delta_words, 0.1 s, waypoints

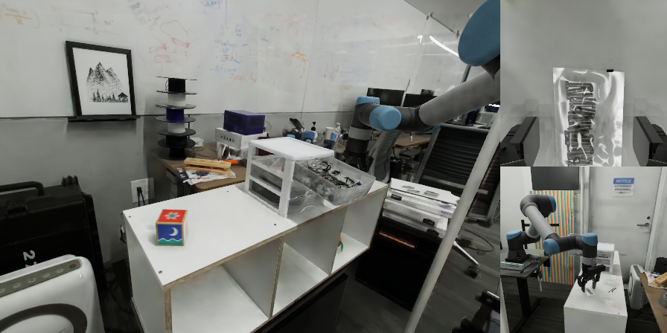R 420 328 888, -1 100 0, 98 1 -20, 56. Camera 654, 3 34 94, 100 -8 0

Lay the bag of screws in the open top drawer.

R down 8 near 1 tipaway 0 close 10
